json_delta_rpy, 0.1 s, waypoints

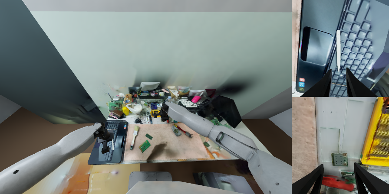R 577 -116 34, 0 0 -100, 99 16 0, 51. L 356 342 98, -1 -1 -100, -31 95 0, 24. Base. Camera 157 59 801, 69 0 -72, 0 -100 0

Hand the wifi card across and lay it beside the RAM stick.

{"right": {"position": {"x": 1.3, "y": -0.8, "z": -1.1}, "rotation": {"roll": 0.1, "pitch": -0.1, "yaw": 0.7}, "grip": 0.58}, "left": {"position": {"x": -0.4, "y": -0.2, "z": -0.2}, "rotation": {"roll": -0.5, "pitch": 0.6, "yaw": 0.0}}, "base": {"forward": -0.1, "left": 0.0, "turn_left": 0.1}}
